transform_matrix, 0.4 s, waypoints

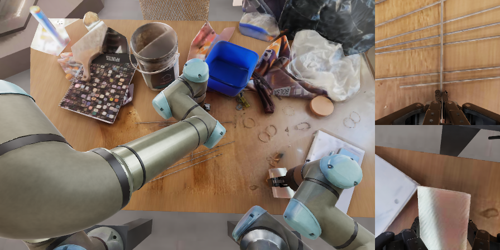R 242 -331 45, 0 0 -100, -11 99 0, 65. L 524 -6 15, 0 -1 -100, 3 100 -1, 3. Camera 172 9 794, 36 1 -93, 3 -100 -1
right matrix: -0.994 -0.113 -0.002 0.242 -0.113 0.994 -0.003 -0.331 0.002 -0.003 -1.000 0.045; gripper: 0.065
left matrix: -1.000 0.031 -0.004 0.524 0.031 1.000 -0.006 -0.006 0.004 -0.006 -1.000 0.015; gripper: 0.003

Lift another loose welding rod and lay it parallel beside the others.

right matrix: -0.994 -0.112 0.004 0.242 -0.112 0.994 0.001 -0.331 -0.005 0.000 -1.000 0.045; gripper: 0.048
left matrix: -0.999 0.036 0.001 0.524 0.036 0.999 -0.002 -0.006 -0.001 -0.002 -1.000 0.032; gripper: 0.000
